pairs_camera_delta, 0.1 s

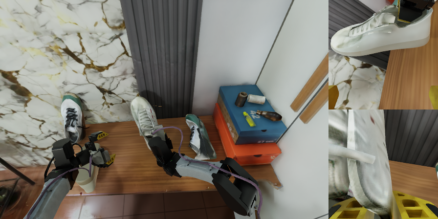R -23 132 858, -11 -46 88, 97 -25 0, 17. L -244 160 744, 71 -31 63, 27 95 16, 94. Camera 872, -2 -69 -72

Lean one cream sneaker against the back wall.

R: position x=+14 y=-7 z=+8 rotation rx=+5.6 ry=+5.9 rz=+8.6 grip=-17 | L: grip=+1
